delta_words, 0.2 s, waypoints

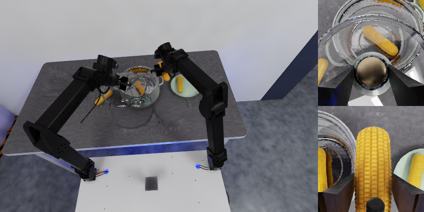R 9 669 675, -20 82 53, 95 5 29, 46. L -203 619 557, 23 78 58, 93 0 -37, 46. Camera 860, -2 83 55, 100 3 0

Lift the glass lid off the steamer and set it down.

R left 28 up 14 near 10 ccw 4 tipright 2 close 45 L left 21 down 2 near 30 ccw 1 tipleft 1 close 45
